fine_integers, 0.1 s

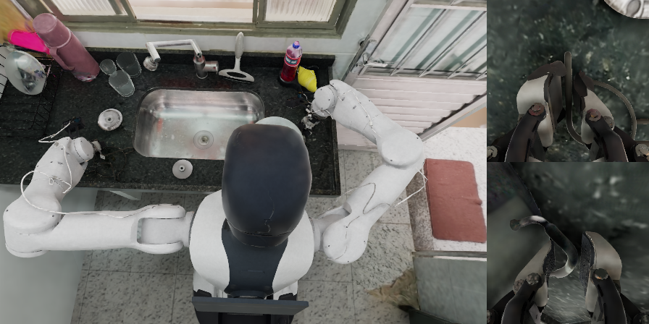R 433 -205 15, -16 26 -95, 52 -80 -30, 24. L 325 627 38, 43 19 -88, 43 -90 1, 6. Camera -34 24 1074, 29 1 -96, 4 -100 0
43280,-20466,1540,-27251,-8066,1193,2368,32490,62727,3779,-28834,-6503,-7193,635

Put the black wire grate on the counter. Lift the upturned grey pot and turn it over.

43159,-20515,1245,-27229,-8075,1224,0,32518,62758,3757,-28825,-6472,-7200,0
